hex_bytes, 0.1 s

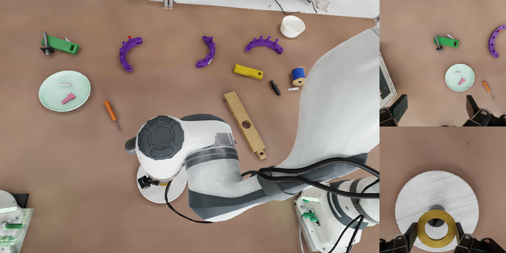R -16 629 96, -1 100 1, 85 0 53, 61. L -506 231 559, 0 100 -7, 100 0 -4, 88. Camera 706, 10 92 39, 99 -10 0

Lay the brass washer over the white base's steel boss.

8047FD800800800800C30800800800800800800000
